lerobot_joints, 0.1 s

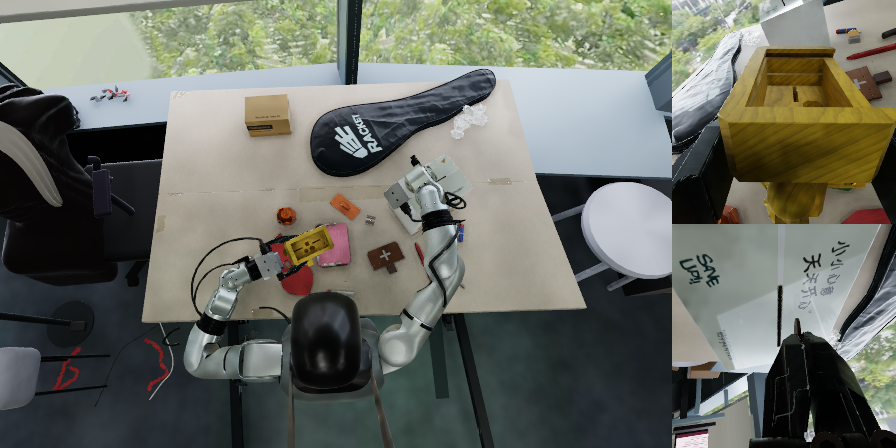R joints -113 -58 102 44 -1 -19 72, 400 -258 190, 34 -31 -89, 86 48 16, 1. L joints -7 58 5 -35 -37 14 -41, 250 66 163, 42 -89 -18, -87 -34 -35, 62. Camera 3 -15 1039, 33 -2 -94, -6 -100 0
{"right_j1.pos": -113.4, "right_j2.pos": -58.3, "right_j3.pos": 101.6, "right_j4.pos": 44.4, "right_j5.pos": -0.8, "right_j6.pos": -18.7, "right_j7.pos": 71.5, "right_grip.pos": 1, "left_j1.pos": -7.4, "left_j2.pos": 57.8, "left_j3.pos": 4.7, "left_j4.pos": -34.7, "left_j5.pos": -36.9, "left_j6.pos": 14.4, "left_j7.pos": -41.2, "left_grip.pos": 76}

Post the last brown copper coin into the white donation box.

{"right_j1.pos": -112.0, "right_j2.pos": -56.4, "right_j3.pos": 102.8, "right_j4.pos": 49.1, "right_j5.pos": -2.3, "right_j6.pos": -21.0, "right_j7.pos": 71.0, "right_grip.pos": 0, "left_j1.pos": -7.4, "left_j2.pos": 57.8, "left_j3.pos": 4.7, "left_j4.pos": -34.7, "left_j5.pos": -36.9, "left_j6.pos": 14.4, "left_j7.pos": -41.2, "left_grip.pos": 26}
